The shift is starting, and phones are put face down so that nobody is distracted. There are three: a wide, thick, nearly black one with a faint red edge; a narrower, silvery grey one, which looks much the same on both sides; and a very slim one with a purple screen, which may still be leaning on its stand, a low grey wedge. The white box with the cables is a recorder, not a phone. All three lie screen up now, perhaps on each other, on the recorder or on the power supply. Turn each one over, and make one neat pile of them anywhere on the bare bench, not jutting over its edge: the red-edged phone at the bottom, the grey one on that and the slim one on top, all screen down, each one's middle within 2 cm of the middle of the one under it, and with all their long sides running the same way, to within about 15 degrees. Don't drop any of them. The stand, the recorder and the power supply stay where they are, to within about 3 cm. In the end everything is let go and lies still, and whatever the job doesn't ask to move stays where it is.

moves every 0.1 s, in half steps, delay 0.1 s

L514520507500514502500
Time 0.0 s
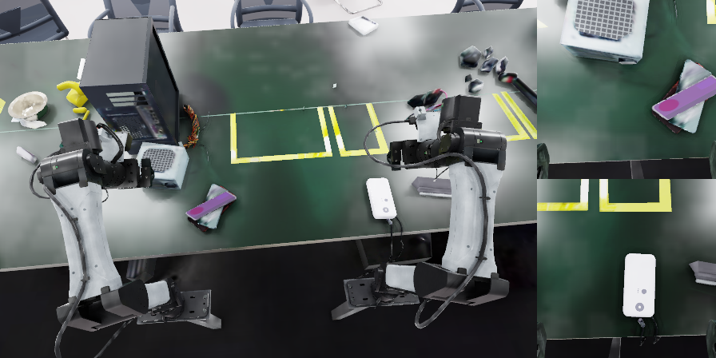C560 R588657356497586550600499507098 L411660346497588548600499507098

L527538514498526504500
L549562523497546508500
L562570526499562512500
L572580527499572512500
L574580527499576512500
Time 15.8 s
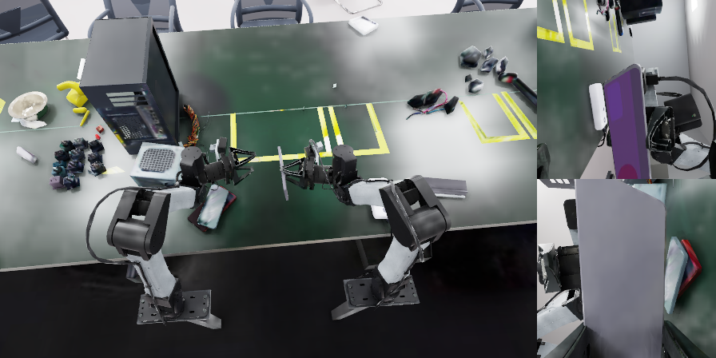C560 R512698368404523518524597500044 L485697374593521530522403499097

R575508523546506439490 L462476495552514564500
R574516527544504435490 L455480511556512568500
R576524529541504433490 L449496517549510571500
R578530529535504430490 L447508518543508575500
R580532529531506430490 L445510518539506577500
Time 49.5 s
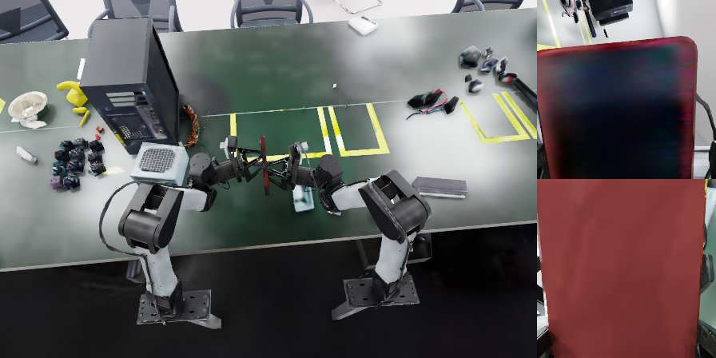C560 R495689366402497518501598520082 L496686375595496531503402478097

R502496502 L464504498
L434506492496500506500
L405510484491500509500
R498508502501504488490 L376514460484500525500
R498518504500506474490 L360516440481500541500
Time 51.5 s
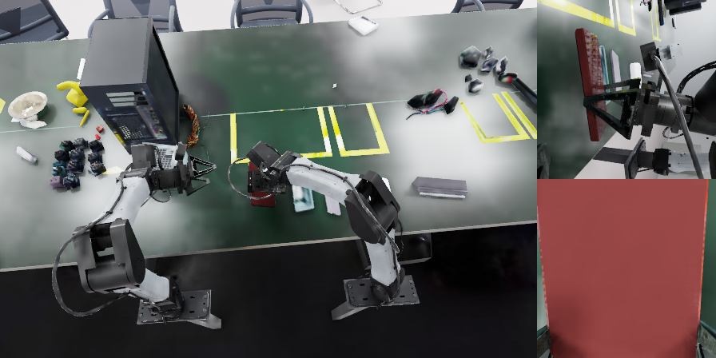C560 R492720367479594526598519508082 L455688364589534531537407495097

R519566509502508466490
R524566502498506474490
R522564495496504476490
R518548493497504482490
R517536493497504484490
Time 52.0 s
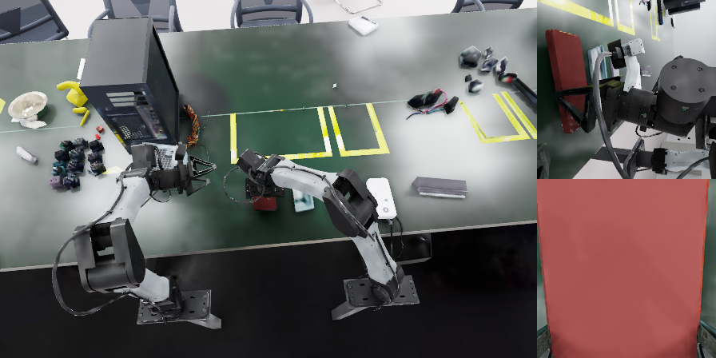C560 R494732368493597524600506506082 L455688364589534531537407495097

R515524493499504486490
R515524493499502488490
R517522491499502488490
R517520491499502488490
R515520491499502488490
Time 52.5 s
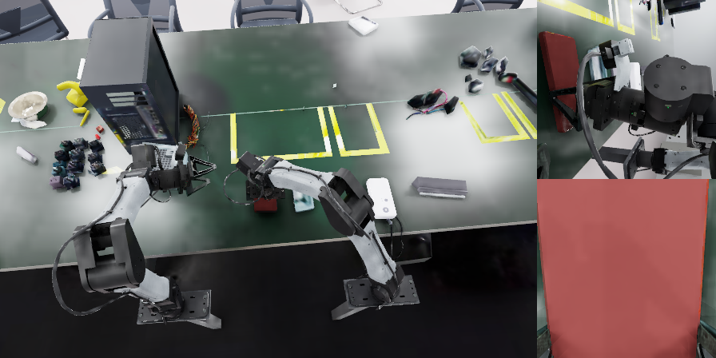C560 R494733368494597524600504506082 L455688364589534531537407495097

R515520491499502488490
R515518491499502488490
R515514491501502488490
R515512493501502490490
R510510495501502492490
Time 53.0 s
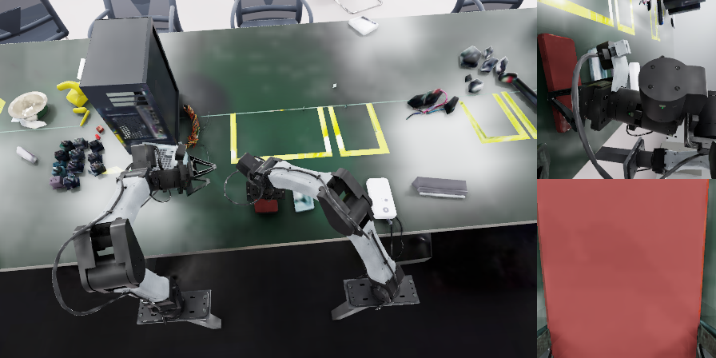C560 R495735368497597523600502506082 L455688364589534531537407495097

R508510495500502494490
R506508496
R506506496
R506506496
R506506496
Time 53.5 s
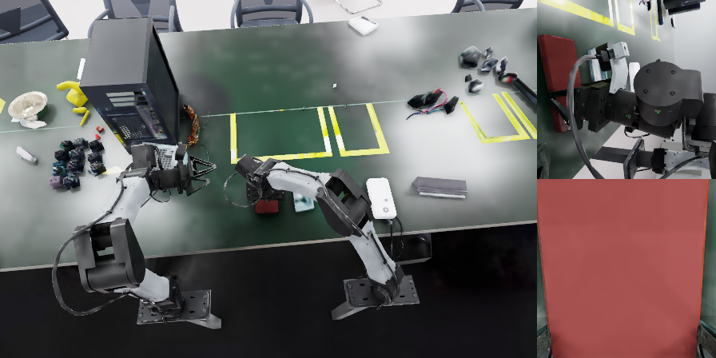C560 R495735367499597524600500505082 L455688364589534531537407495097

R504506496
R504504496
R504506496
R504504496
R504504496
R504504496
R504504496
R504504496
R502500500498500500517
R498494502498500500517
R496484504500500502515
R489474509504500506500
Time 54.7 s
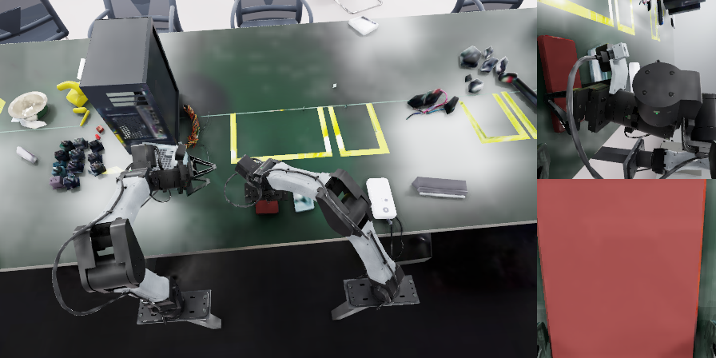C560 R497735367501597523600498505097 L455688364589534531537407495097

R485458513507500511500
R483442515509500513500
R481420517513500517500
R477398520517500521500
R477382520518500525500
R481380519518500525500
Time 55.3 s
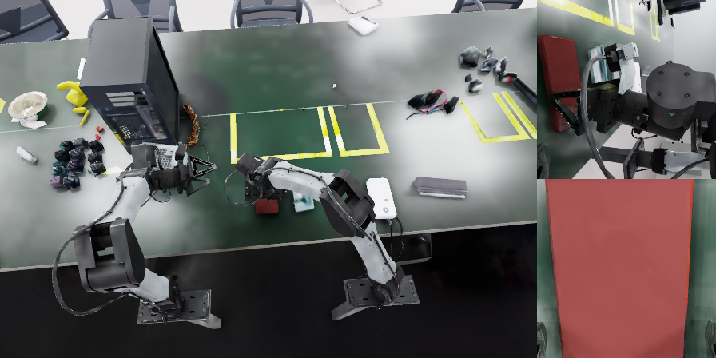C560 R495728368496596527600503505097 L455688364589534531537407495097

R524400524517500519500
R566420531513500511500
R608456537508498503500
R627480547506498498500
R618502538504494498500
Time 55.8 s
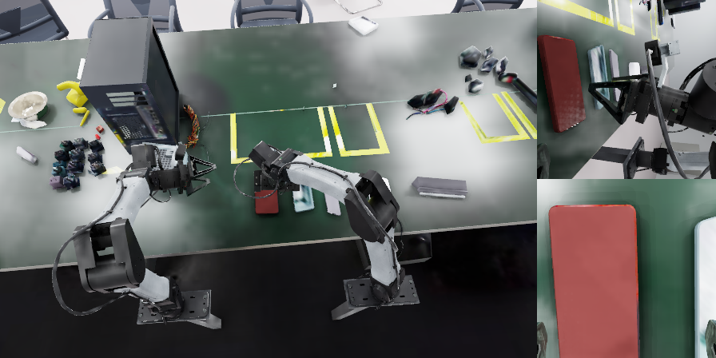C560 R510720372494595532600505502097 L455688364589534531537407495097

R598512531504490502500
R567508521504488506500
R549500517504490506500
R519486513505490508500
R501474512505492508500
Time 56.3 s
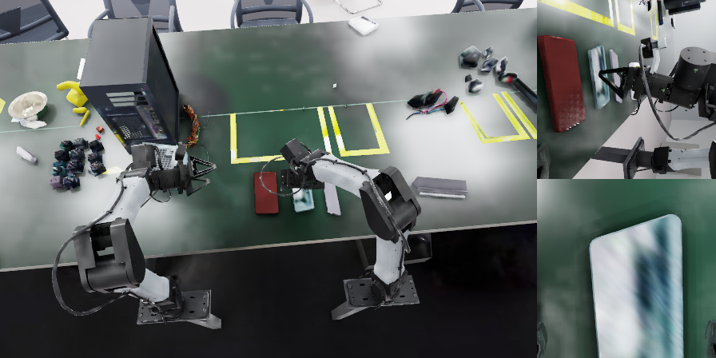C560 R527727375497595531600502502097 L455688364589534531537407495097

R493470512505492510500
R491468511505494510500
R493468512505496510500
R493468512507496511500
R495472512505496508500
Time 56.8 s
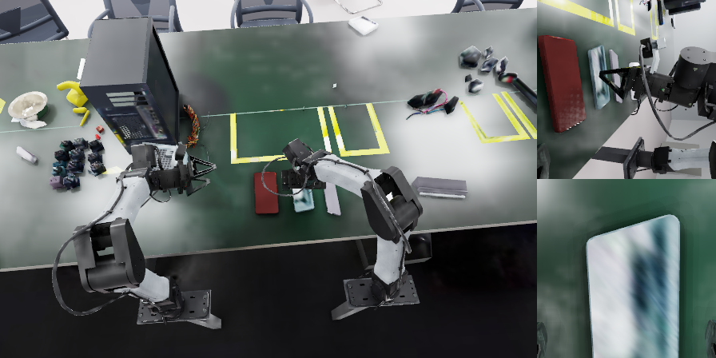C560 R526725375495595532600504505097 L455688364589534531537407495097

R495484508504498504500
R498496504
R498498502
R498498504
R498498504
hold
R498498504
hold
R498498504
R498498504
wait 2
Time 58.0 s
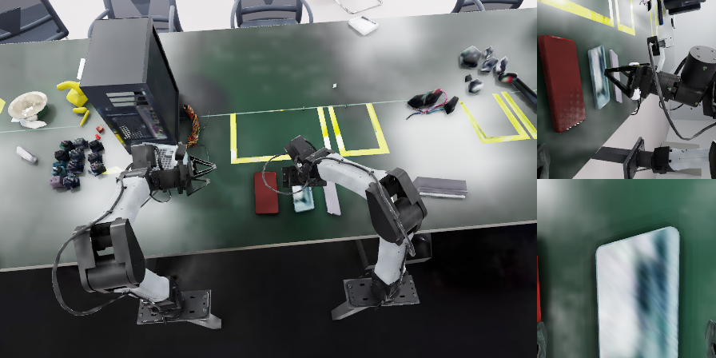C560 R526723376492594533600506506097 L455688364589534531537407495097

hold
hold
R504522498496500498500
R506542496492500493500
R509558493489500491500
R511568489485500489500
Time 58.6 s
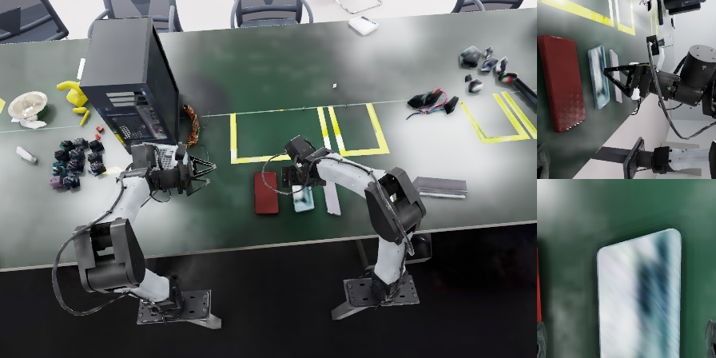C560 R526726376494595531600505506097 L455688364589534531537407495097

R511558491487500491500
R511548493488500493500
R508536495492500495500
R506528496494500496500
R504522496
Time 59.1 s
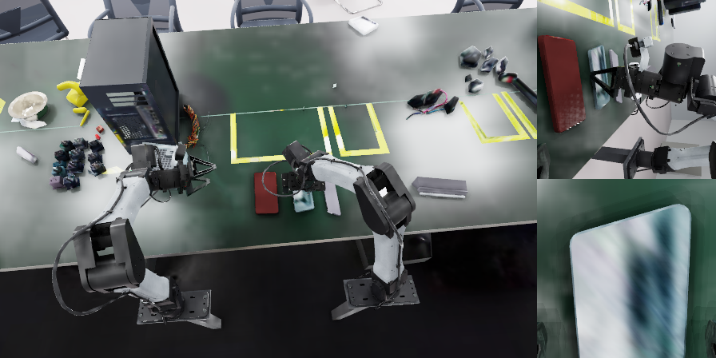C560 R527733375497597526600501505097 L455688364589534531537407495097

R504518496
R502514498
R502514498
R502514498
R502514498
R502512498
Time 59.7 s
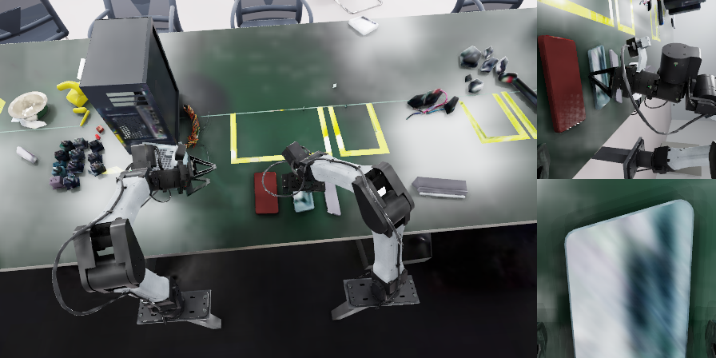C560 R527735374498597524600500505097 L455688364589534531537407495097

R502506500
hold
hold
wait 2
R502502498500500500460
R502502498500500500460
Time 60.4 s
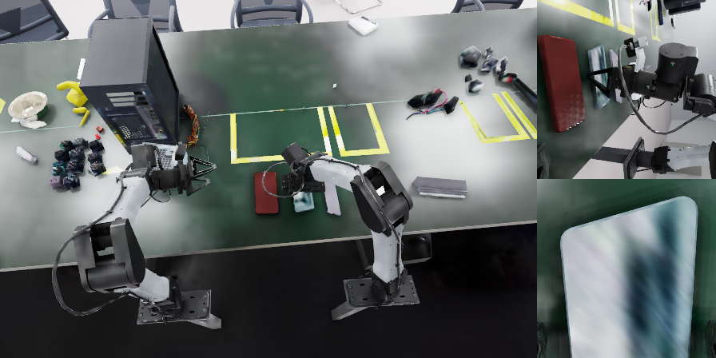C560 R527735375498597525600500505077 L455688364589534531537407495098

R502502498498500500460
R500502494498500500460
R500502496498500500460
R500502496498500500460
R500502496
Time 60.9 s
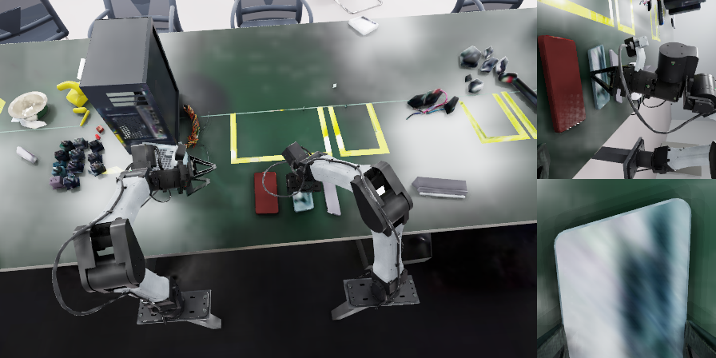C560 R528735375499597525600500505069 L455688364589534531537407495098

R500502496
R500480496
R500460496
R492424501
R483392511506500504490
R435384520515500511490
R390382525525500520490
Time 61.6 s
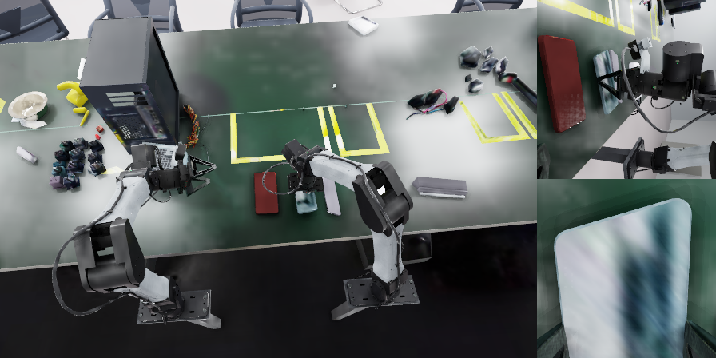C560 R529728373503598517600496505069 L455688364589534531537407495098

R347410516527500522490
R327444504523502520490
R352492498513506511490
R384522496508510503490
R438536500502510494490
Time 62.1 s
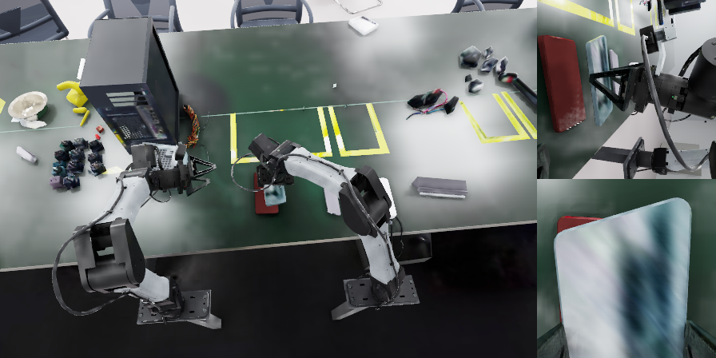C560 R498722373492596526599506509069 L455688364589534531537407495098

R472538506503510492490
R492526505503508492490
R496516506502506494490
R491502507504504496490
R489496507506502498490
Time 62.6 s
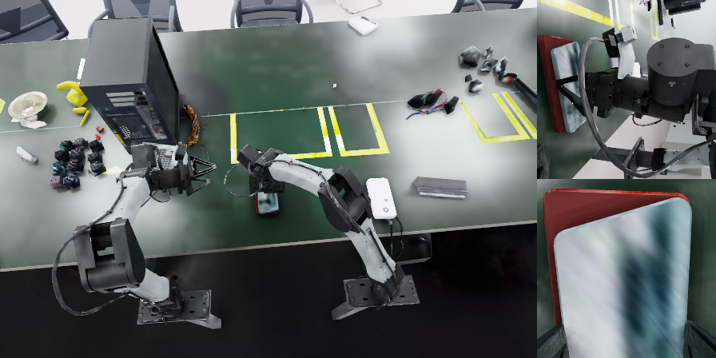C560 R496732372498598522600500506069 L455688364589534531537407495098

R492498505506502498490
R492500505506502496490
R492502505506502496490
R494500506506500498490
R494500506
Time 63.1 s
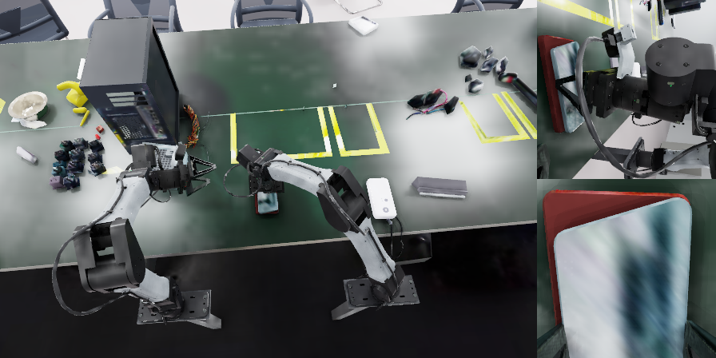C560 R496732372499597522600500505069 L455688364589534531537407495098

R494500506
R494500506
R494500506
R494500504
R496498504
R496498504
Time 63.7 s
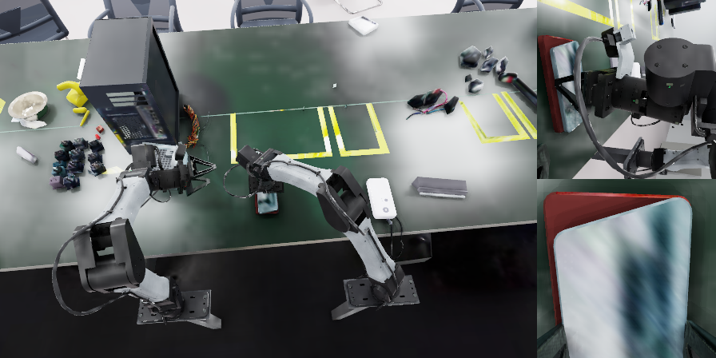C560 R496732373499597523600499506069 L455688364589534531537407495098

R496498504
R496498502
R496498502
R496498502
R498500502
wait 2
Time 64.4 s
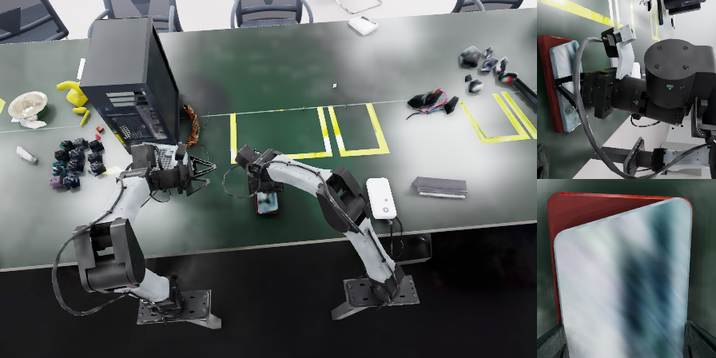C560 R496732373500597524600499506069 L455688364589534531537407495098

R498496502500502500530
R500494502500502502530
R500484500502502502524
R505474492500500504500
R503460492500500506500
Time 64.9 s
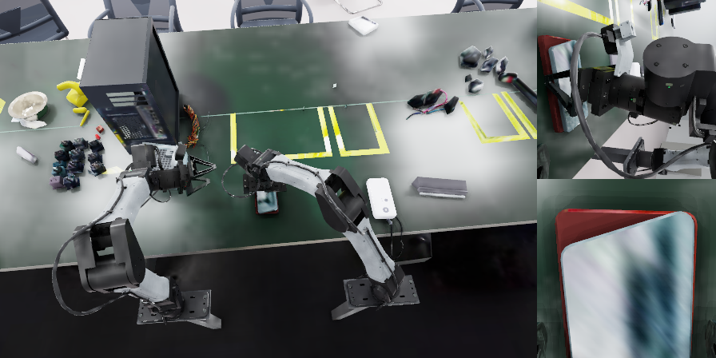C560 R495732375499596527600500504097 L455688364589534531537407495098

R501444492501498508500
R501422492505498510500
R498400494507496515500
R498382494511496519500
R501378492511496519500
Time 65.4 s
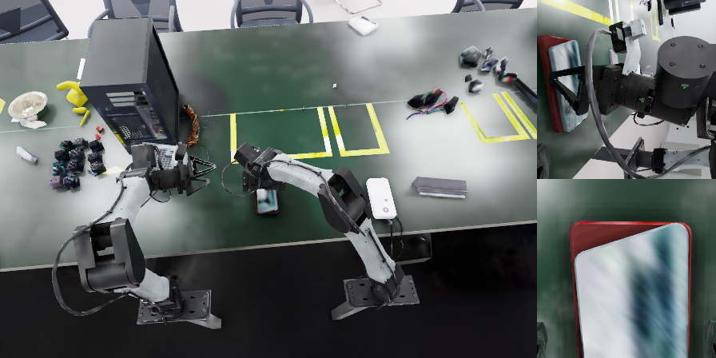C560 R493725376495595531600504504097 L455688364589534531537407495098

R547400491509496515500
R591424488505496508500
R639460483500496500500
R665488489496496494500
R671506485493494491500
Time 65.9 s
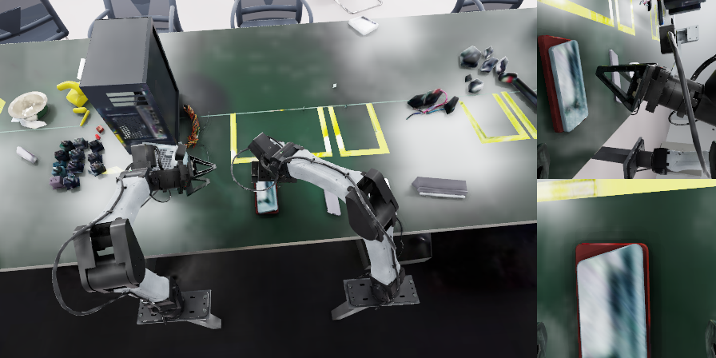C560 R508714378490591540600510502097 L455688364589534531537407495098

R664510479493492491500
R658512477492488493500
R654514474492488495500
R636526471492486495500
R618536468490486497500
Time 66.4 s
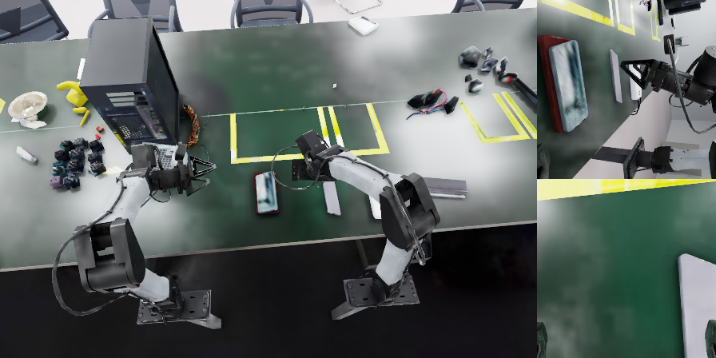C560 R540718380497591541600504499097 L455688364589534531537407495098

R586536466490484499500
R564532466490484501500
R534514466492486503500
R518504467492488505500
R508496468494490506500
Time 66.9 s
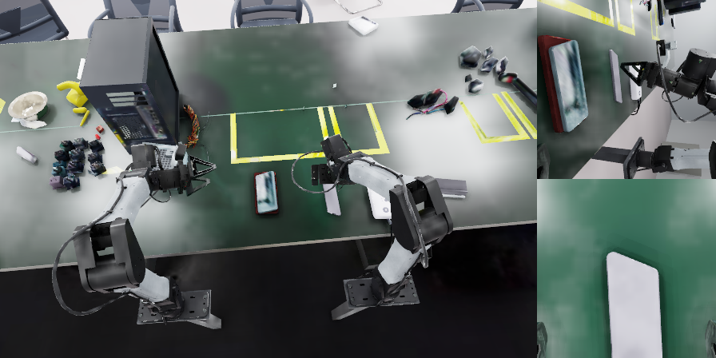C560 R551724379498592539600501502097 L455688364589534531537407495098

R508494470493492508500
R508496468494494506500
R510496469494494506500
R506496476496494506500
R503500482496496504500
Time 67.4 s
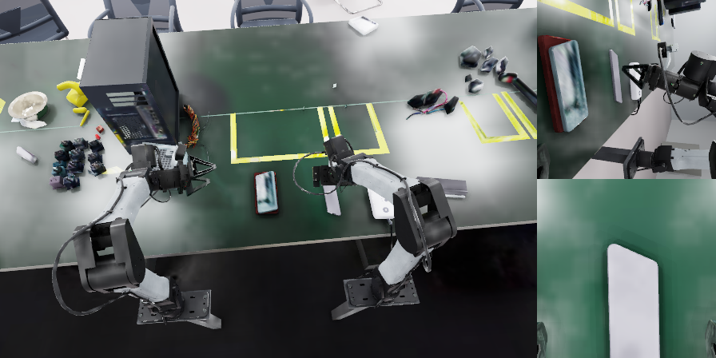C560 R552723377495592539600504505097 L455688364589534531537407495098

R501504486
R501504492
hold
hold
hold
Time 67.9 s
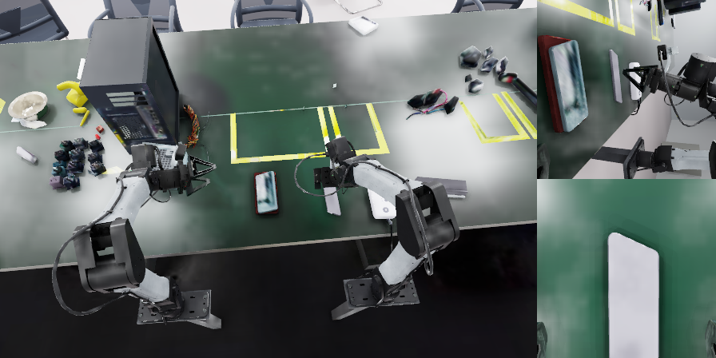C560 R552723375494593537600505506097 L455688364589534531537407495098

R502518496494502498474
R503538490488500495474
R503554486482500493486
R505572482478500493500
R503568484480500493500
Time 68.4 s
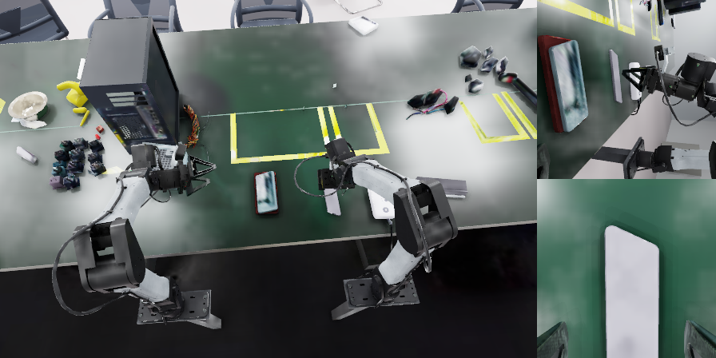C560 R553728374495595532600503506071 L455688364589534531537407495098

R503556486484500493500
R501542492488500495500
R500534494490500497500
R498528496492500497500
R498524496494500498500
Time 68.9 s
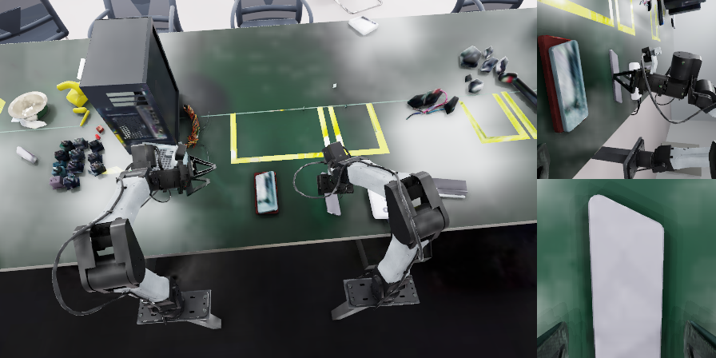C560 R553733372497597526600501506071 L455688364589534531537407495098

R500520498494500498500
R498520498
R498520498
R498520498
R498514500
R498504502
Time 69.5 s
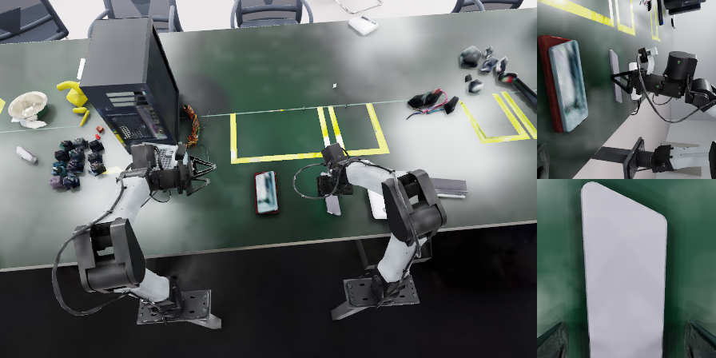C560 R554736371499597523600500506071 L455688364589534531537407495098

R496498504
R496498504
R498498504
R498498504
R498496504
R498496504
R498496506
R498496506
R498496506
R498496506502502500460
R500498504502502500460
R500498502500502500460
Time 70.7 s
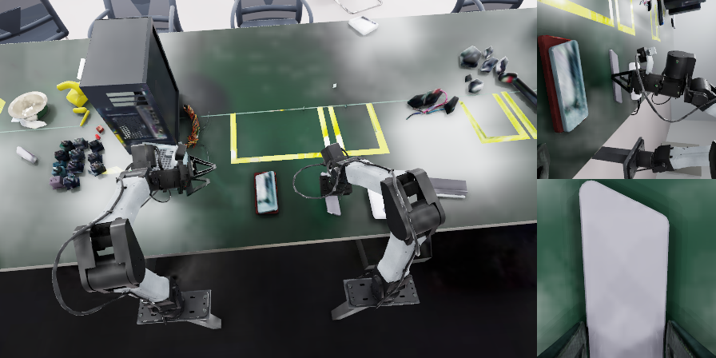C560 R553736372499597523600500505044 L455688364589534531537407495098

R500498502500500500460
R500498502500500500460
R500498500500500500460
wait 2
R500478500
R500458500
